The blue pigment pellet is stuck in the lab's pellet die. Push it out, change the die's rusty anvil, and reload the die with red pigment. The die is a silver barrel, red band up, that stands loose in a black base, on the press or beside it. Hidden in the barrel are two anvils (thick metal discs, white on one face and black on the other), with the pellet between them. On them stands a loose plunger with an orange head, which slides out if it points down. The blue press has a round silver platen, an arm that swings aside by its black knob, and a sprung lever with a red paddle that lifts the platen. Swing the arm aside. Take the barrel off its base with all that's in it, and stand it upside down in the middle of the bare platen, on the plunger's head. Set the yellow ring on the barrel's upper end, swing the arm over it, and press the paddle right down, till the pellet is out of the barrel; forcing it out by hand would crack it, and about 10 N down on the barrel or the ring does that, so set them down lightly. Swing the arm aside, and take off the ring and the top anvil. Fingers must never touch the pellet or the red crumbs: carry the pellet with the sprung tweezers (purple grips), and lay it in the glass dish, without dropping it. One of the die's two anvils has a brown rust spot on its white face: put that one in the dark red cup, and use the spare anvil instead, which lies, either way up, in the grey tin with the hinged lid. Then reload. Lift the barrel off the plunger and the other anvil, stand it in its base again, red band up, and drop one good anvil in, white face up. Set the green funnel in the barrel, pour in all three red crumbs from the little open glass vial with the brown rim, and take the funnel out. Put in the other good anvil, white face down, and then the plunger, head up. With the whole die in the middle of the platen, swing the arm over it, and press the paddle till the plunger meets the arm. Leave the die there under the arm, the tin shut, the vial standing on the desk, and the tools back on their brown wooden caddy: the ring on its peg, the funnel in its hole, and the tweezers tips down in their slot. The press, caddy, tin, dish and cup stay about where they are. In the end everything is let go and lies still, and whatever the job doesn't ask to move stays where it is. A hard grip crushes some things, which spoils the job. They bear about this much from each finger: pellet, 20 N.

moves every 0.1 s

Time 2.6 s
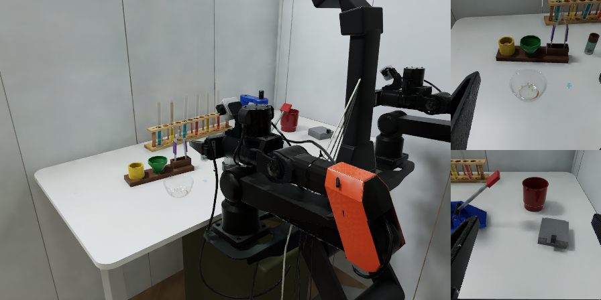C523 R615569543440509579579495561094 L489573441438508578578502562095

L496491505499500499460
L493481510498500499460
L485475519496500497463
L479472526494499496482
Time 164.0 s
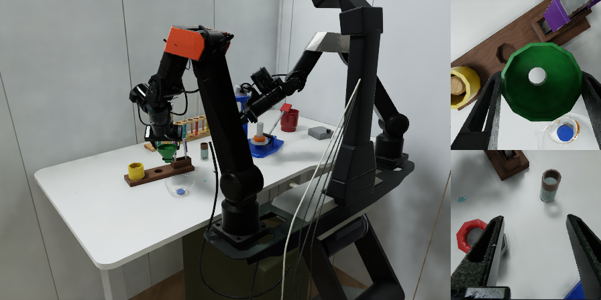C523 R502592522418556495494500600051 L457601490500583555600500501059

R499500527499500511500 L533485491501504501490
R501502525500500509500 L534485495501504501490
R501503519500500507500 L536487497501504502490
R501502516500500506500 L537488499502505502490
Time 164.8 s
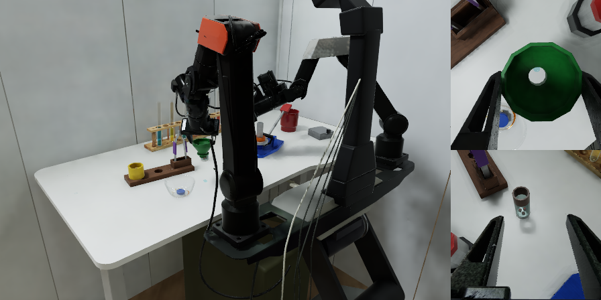C523 R501591532410543494493499600051 L482595487505584555600500492059

L534490501503505501490
L529490502503505500490
L524492502502505500490
L516494502502503501490
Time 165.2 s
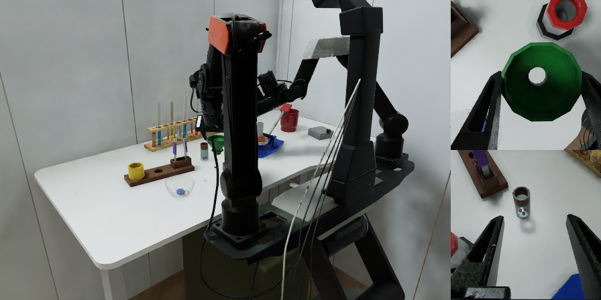C523 R501591532410542494493500600051 L494592488507582556599500487059

L513495501501502500490
L511496500501502500490
L510496501
L509497500501502500490
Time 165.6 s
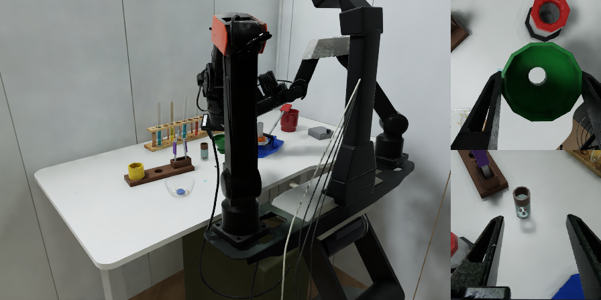C523 R501592532410542494493500600051 L498591487508582556599500485059

L509497500
L508497500
L508497500501502500490
L506497500
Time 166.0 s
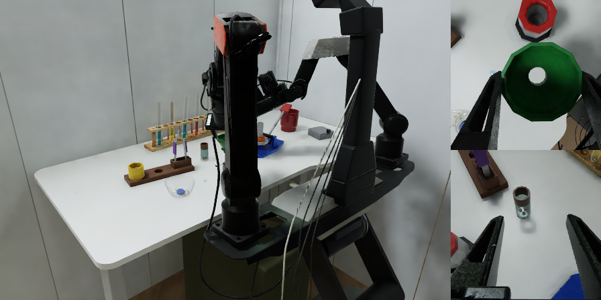C523 R501592532410542494493500600051 L501591487510582556599500483059

L502498501
L500498501
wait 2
L500498501
hold
L501498509
L502498518
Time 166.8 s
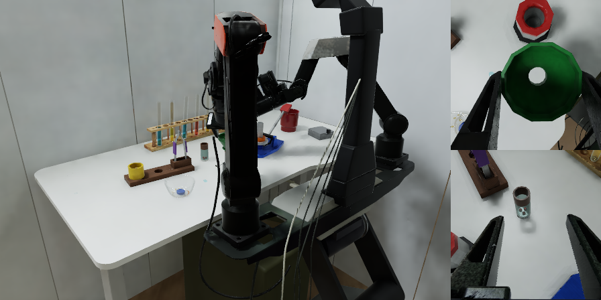C523 R501592532410543494493500600051 L502590488510582557598500483060

L505499528501500501490
L506502531
L506503522
L505506519
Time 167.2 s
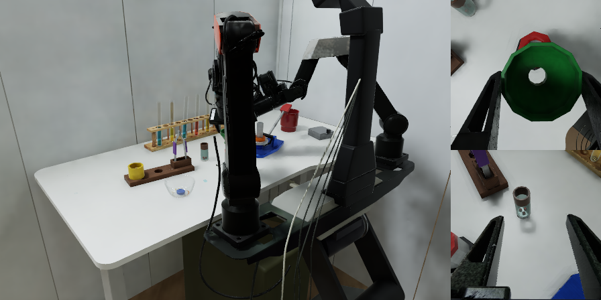C523 R501592532410543494493500600051 L503590498509581557599501483060

L504508519
L503506518
L503511511
L502512506
